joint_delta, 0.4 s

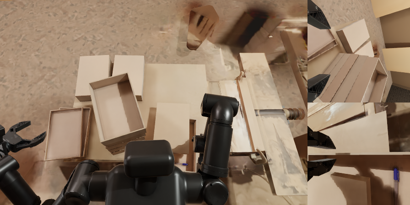R joints 67 -170 9 -140 9 53 -1, 290 -297 113, 34 -2 -94, 8 100 0, 25. L joints 29 36 76 -119 11 47 -94, 264 549 425, 71 -41 -58, -49 -87 2, 103. Camera 1 -33 1341, 40 2 -91, 2 -100 -1

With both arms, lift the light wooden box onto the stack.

R500500500500500500500499 L614495366467495414547500
